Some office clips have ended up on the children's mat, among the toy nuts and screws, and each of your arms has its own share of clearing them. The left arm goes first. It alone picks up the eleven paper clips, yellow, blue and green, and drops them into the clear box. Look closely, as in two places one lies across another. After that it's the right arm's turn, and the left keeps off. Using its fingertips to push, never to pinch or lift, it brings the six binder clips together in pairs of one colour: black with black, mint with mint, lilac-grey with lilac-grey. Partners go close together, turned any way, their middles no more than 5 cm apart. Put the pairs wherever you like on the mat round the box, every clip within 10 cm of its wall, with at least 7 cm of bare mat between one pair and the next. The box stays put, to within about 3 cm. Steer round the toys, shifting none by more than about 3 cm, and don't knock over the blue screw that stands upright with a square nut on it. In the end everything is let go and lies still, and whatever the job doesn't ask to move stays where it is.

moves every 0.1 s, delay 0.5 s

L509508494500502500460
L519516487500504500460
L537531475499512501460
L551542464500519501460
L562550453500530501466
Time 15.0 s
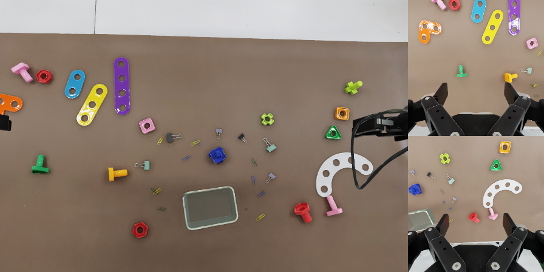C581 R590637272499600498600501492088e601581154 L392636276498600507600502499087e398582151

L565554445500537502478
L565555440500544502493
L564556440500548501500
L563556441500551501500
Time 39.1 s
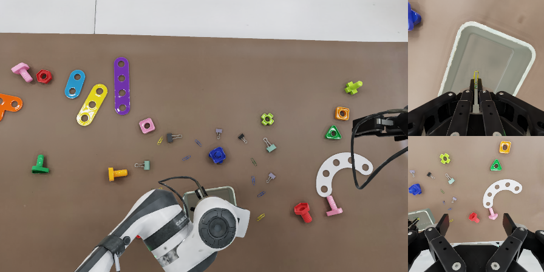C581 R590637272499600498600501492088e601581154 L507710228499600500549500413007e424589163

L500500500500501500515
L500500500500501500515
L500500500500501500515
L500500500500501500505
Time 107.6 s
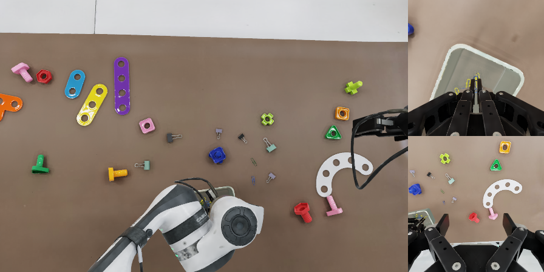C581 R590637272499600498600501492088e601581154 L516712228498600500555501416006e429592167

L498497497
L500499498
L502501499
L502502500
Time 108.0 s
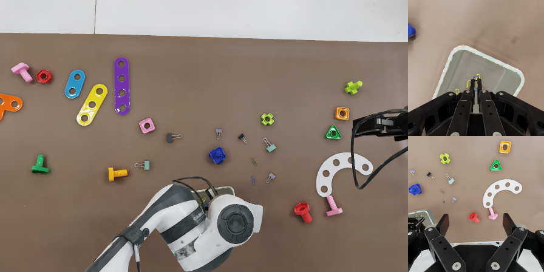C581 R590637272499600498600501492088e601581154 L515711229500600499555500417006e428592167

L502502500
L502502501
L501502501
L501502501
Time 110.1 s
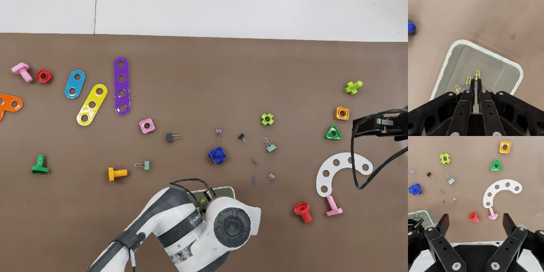C581 R590637272499600498600501492088e601581154 L514711228500600500555500416006e428591165

hold
hold
hold
hold
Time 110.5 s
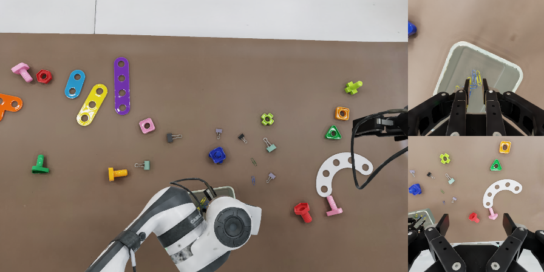C581 R590637272499600498600501492088e601581154 L514711228500600500555500416022e428591166

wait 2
L501489501500498500500
L503479501500495500500
L514466509500482500500
L524456514499470501500
L536461521499459501500
L546473527499452501500
L551495531499449501500
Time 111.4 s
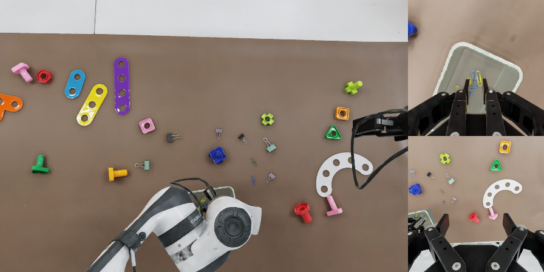C581 R590637272499600498600501492088e601581154 L515709229500600500556500417022e428591166

L553513534498447501500
L553532536498448501500
L552543537499450502500
L540550529499463502500
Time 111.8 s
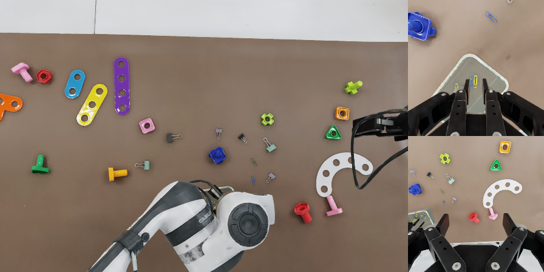C581 R590637272499600498600501492088e601581154 L523696233501600501581500442022e431593167

L529553521499476502500
L516544513499487501500
L507532509500493500500
L503515508501496499500
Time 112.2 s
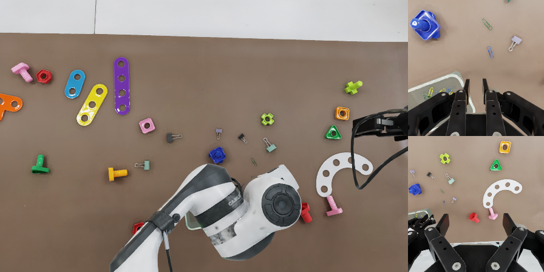C581 R590637272499600498600501492088e601581154 L539704243501600500600499496022e443605175

L501502506501497499500
L500495505
L500495504
L499496503
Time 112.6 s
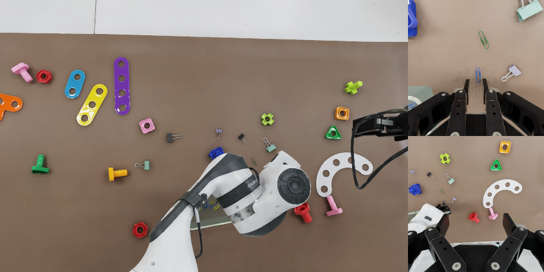C581 R590637272499600498600501492088e601581154 L545718245499600499599501510022e451615180

L499497503
L499498502
L499500501
L499502500
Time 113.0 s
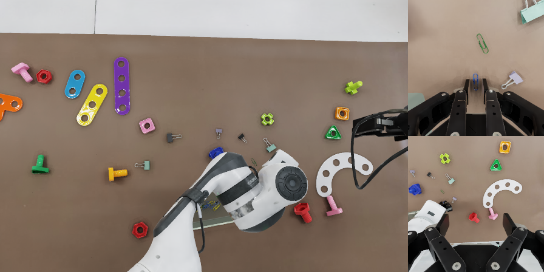C581 R590637272499600498600501492088e601581154 L545720246500600499599500511022e452617181

L499503499
L499504499
L499505499
L499505499
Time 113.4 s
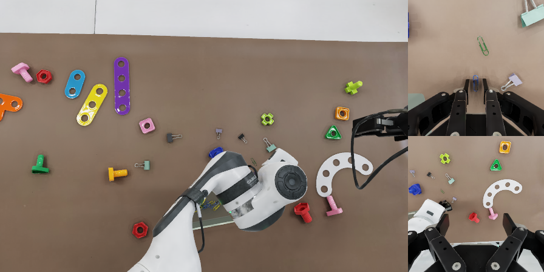C581 R590637272499600498600501492088e601581154 L545720247500600499599500512022e452617181

L499505499
L499505499
L499504499
L499504499
L499503499
L499502499
L499501499
L499501499
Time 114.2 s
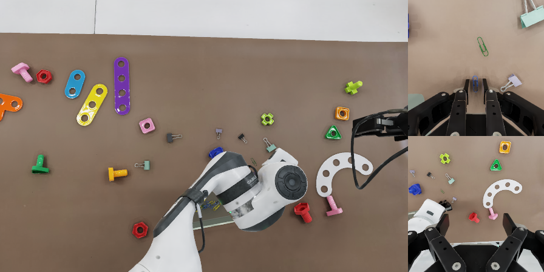C581 R590637272499600498600501492088e601581154 L545720247500600500599500513022e452617181

L499501499
L499501499
L499501499
L499501499
L499501499
L499501499500500501486
L499501499500500501486
L499501499500500501487
L498499499
L498498499
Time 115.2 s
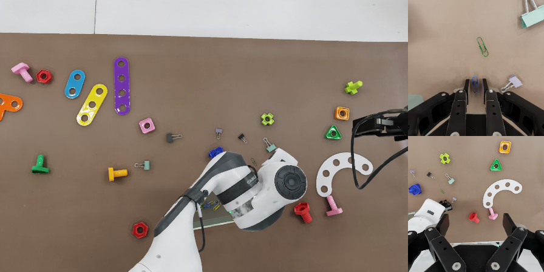C581 R590637272499600498600501492088e601581154 L545720247500600500599500513022e452617181

L498499499
L498499499
L498499499
L498499499
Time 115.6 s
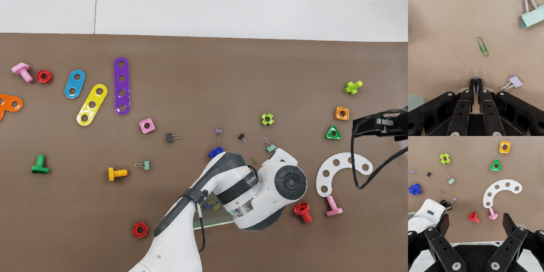C581 R590637272499600498600501492088e601581154 L545720247500600500599500513008e452617181

L498499499
L498499499500500500492
L498499499500500500492
L498499499500500500493
L498498499500500500494
L498498499500500500494
L498498499500500500494
L498499499
L498498499
L498499499
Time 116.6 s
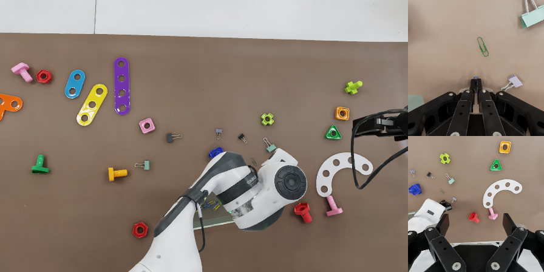C581 R590637272499600498600501492088e601581154 L545720247500600500599500513006e452617181

L498499499
L498499499
L498499499
L497487498
L496475497
L485456491
L475440485
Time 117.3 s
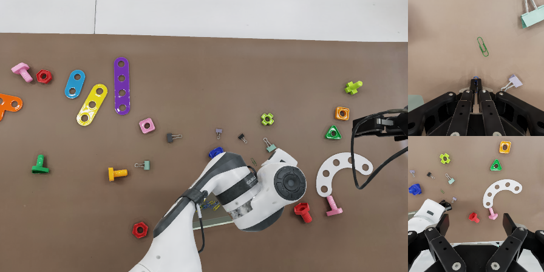C581 R590637272499600498600501492088e601581154 L545720247501600500599499513006e452617181

L459432476
L447431469
L434447462
L427462457
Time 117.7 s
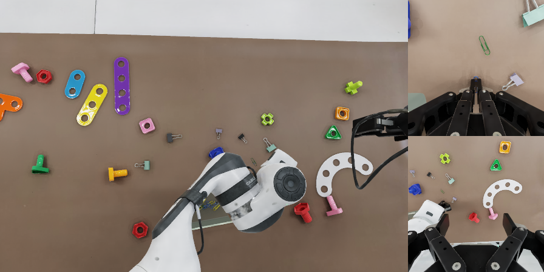C581 R590637272499600498600501492088e601581154 L544718246500600500599500513006e450613179

L435497461
L448525468
L469541479500503499494
L486546489500504499494
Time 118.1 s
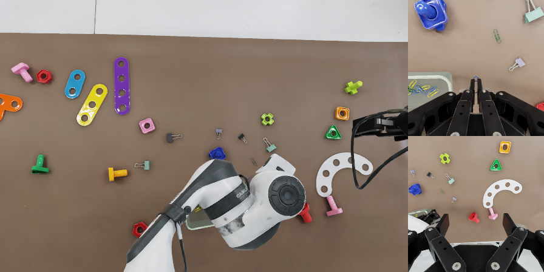C581 R590637272499600498600501492088e601581154 L533700240500600500599500514006e440601172

L499529498500504498494
L508512504501504498494
L512500508501504498494
L514495510501504498494
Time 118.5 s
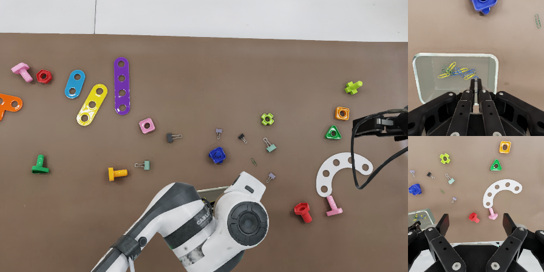C581 R590637272499600498600501492088e601581154 L514703229498600499599502516006e429591163

L514495510501504498494
L514495510501504498494
L513495509501503498494
L511497507
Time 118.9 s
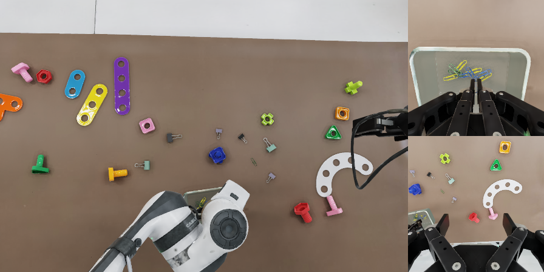C581 R590637272499600498600501492088e601581154 L511711226498600499599502516006e428590162

L508500505
L505503502
L502503500
L500502499
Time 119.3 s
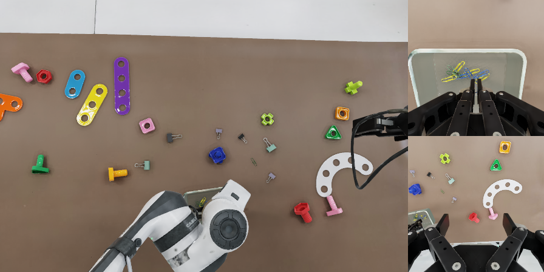C581 R590637272499600498600501492088e601581154 L512710227499600500599501513006e428590163

hold
L498498499
L498498499
L498498499
